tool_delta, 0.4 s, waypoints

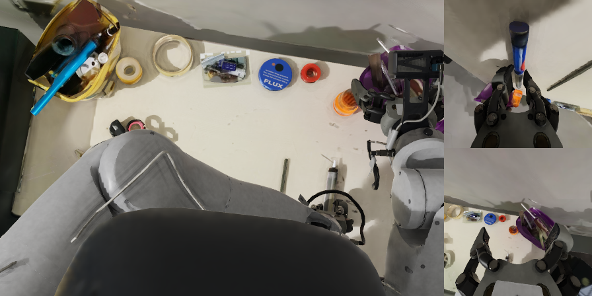R 273 827 243, -2 57 82, 100 1 2, 121. L 202 1028 41, 28 92 28, -96 25 16, 18. Camera 1047, 0 99 16, 100 0 0

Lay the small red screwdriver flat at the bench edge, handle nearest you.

L501502455500500500515
